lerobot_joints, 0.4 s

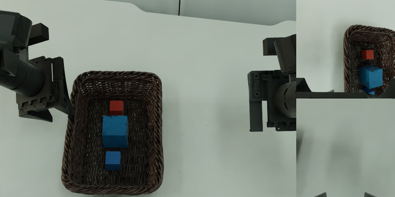R joints 25 74 50 -32 9 13, 275 -192 166, 57 10 -82, 16 -99 -1, 74. L joints -3 88 47 -24 18 -17, 289 221 104, 39 -33 -86, 9 -92 39, 49. Camera -220 -23 860, 60 8 -79, 13 -99 0
{"right_j1.pos": 24.8, "right_j2.pos": 74.0, "right_j3.pos": 49.7, "right_j4.pos": -31.6, "right_j5.pos": 8.6, "right_j6.pos": 12.8, "right_grip.pos": 99, "left_j1.pos": -3.1, "left_j2.pos": 87.7, "left_j3.pos": 46.6, "left_j4.pos": -23.9, "left_j5.pos": 17.9, "left_j6.pos": -17.0, "left_grip.pos": 66}

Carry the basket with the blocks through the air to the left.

{"right_j1.pos": 24.8, "right_j2.pos": 74.0, "right_j3.pos": 49.7, "right_j4.pos": -31.6, "right_j5.pos": 8.6, "right_j6.pos": 12.8, "right_grip.pos": 100, "left_j1.pos": -7.0, "left_j2.pos": 91.9, "left_j3.pos": 40.8, "left_j4.pos": -13.4, "left_j5.pos": 15.7, "left_j6.pos": -21.4, "left_grip.pos": 67}
